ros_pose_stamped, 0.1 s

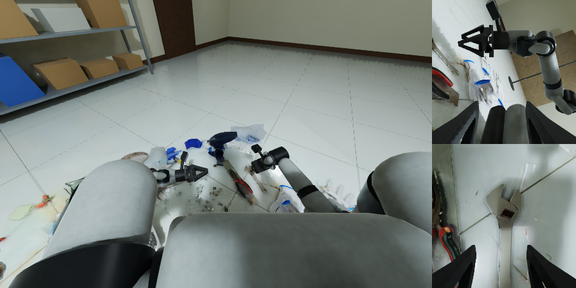R 519 -170 103, 37 16 -91, 41 -91 0, 48. L 418 111 213, 19 -98 1, -37 -6 93, 44. Base. Camera 64 60 759, 70 0 -71, 1 -100 0
right_pose: {position: {x: 0.5190, y: -0.1704, z: 0.1033}, orientation: {x: -0.957, y: -0.204, z: -0.204, w: 0.041}}
right_gripper: {position: 0.0484}
left_pose: {position: {x: 0.4185, y: 0.1114, z: 0.2129}, orientation: {x: 0.699, y: -0.071, z: 0.202, w: 0.682}}
left_gripper: {position: 0.0442}
base: {forward: 0.0000, left: 0.0000, turn_left: 0.000}

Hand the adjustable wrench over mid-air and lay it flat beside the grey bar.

right_pose: {position: {x: 0.5163, y: -0.1686, z: 0.1128}, orientation: {x: -0.955, y: -0.207, z: -0.208, w: 0.041}}
right_gripper: {position: 0.0493}
left_pose: {position: {x: 0.4185, y: 0.1114, z: 0.2129}, orientation: {x: 0.700, y: -0.071, z: 0.201, w: 0.682}}
left_gripper: {position: 0.0454}
